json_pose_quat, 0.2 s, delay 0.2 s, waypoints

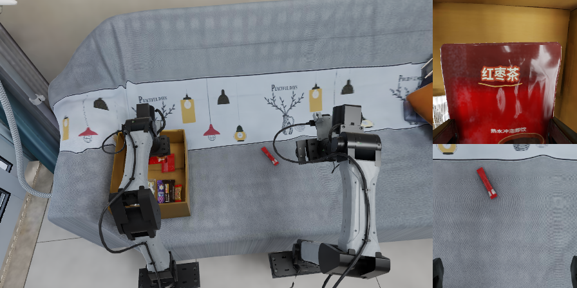R 273 -271 303, 48 1 -88, 2 -100 -1, 98. L 409 242 164, 23 3 -97, 2 -100 -3, 67. Camera -89 48 985, 53 -3 -85, -10 -99 -3
{"right": {"position": [0.273, -0.271, 0.303], "rotation": [0.006, -0.969, -0.007, -0.245], "gripper": 0.098}, "left": {"position": [0.409, 0.242, 0.164], "rotation": [0.016, -0.993, -0.007, -0.117], "gripper": 0.067}}

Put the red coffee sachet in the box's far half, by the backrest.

{"right": {"rotation": [0.006, -0.969, -0.007, -0.246]}, "left": {"position": [0.405, 0.297, 0.141], "rotation": [-0.002, -0.989, 0.020, -0.147], "gripper": 0.063}}
